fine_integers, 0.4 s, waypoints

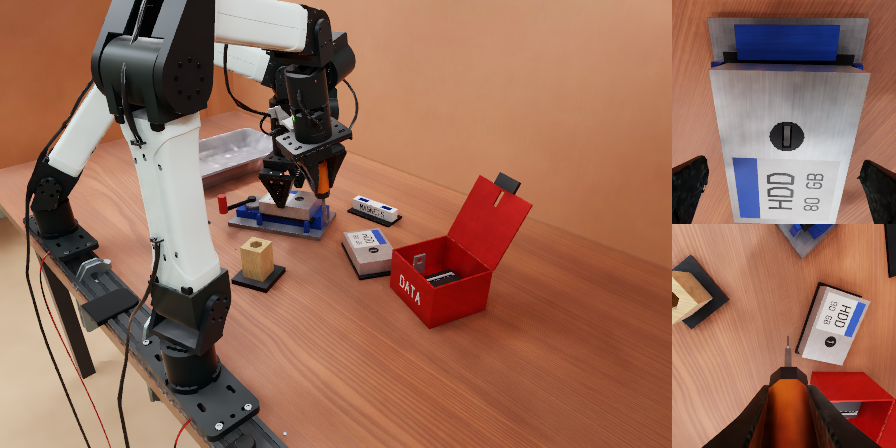R 308 -151 181, 19 6 -98, 96 -22 17, 24. L 386 27 75, 2 -1 -100, -88 -47 -1, 90. Camera -183 -695 521, 60 62 -50, 72 -70 0
30805,-15148,18113,23839,19075,2872,2375,38632,2712,7494,26936,-16164,311,9020

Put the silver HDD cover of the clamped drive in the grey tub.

30804,-15148,18112,23860,19039,2793,0,38488,2852,5894,26992,-16130,242,9099
